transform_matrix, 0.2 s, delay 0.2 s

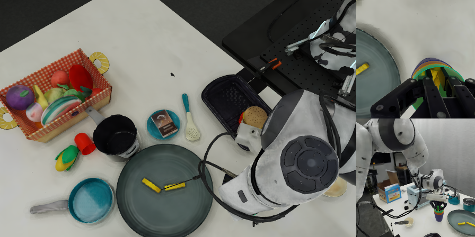R 552 126 89, -7 -8 -99, -49 87 -3, 18. Camera 764 124 756, -30 -34 -89, -76 65 1
matrix: -0.868 -0.492 -0.066 0.552 -0.487 0.870 -0.076 0.126 0.095 -0.034 -0.995 0.089; gripper: 0.018

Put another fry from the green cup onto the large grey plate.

matrix: -0.866 -0.496 -0.061 0.551 -0.490 0.867 -0.086 0.124 0.095 -0.045 -0.994 0.093; gripper: 0.019
